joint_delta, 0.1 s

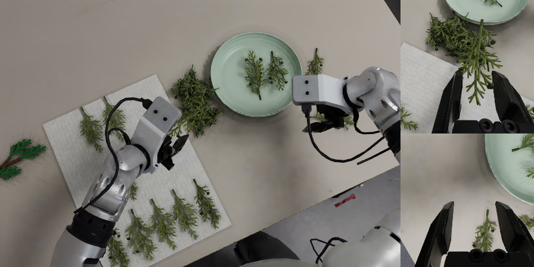R joints -48 -78 55 19 36 15 69, 288 -247 70, 16 45 -88, 92 -38 -3, 46. L joints -55 42 -46 0 -50 49 -23, 346 -3 91, 35 -68 -64, -90 -44 -2, 31. Camera 89 54 926, 27 -11 -96, -36 -93 0

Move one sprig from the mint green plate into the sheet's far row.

R503520515605463458522501 L518462553523462543617469
